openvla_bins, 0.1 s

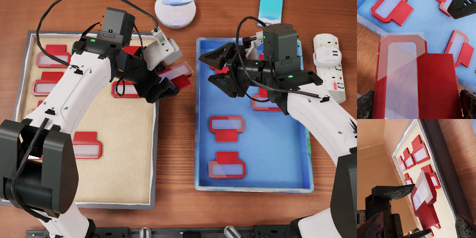R 70 -116 793, -80 -17 58, 37 61 70, 63. L -27 -92 818, 65 14 75, 42 75 -51, 71. Camera 888, -1 -30 -95

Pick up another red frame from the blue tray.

128 129 128 128 127 129 178 129 128 128 127 130 130 153
